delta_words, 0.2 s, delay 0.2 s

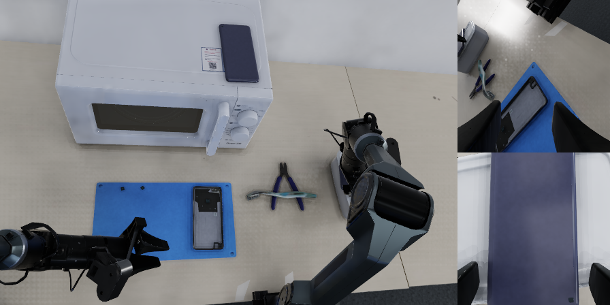R 489 782 346, 42 91 -3, -7 0 -100, 89. L 14 756 129, 90 44 7, -32 76 -57, 41. Camera 867, 19 88 43, 98 -21 0

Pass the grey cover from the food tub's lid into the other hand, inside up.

R down 1 away 1 ccw 1 open 1 L right 0 tipaway 0 open 1
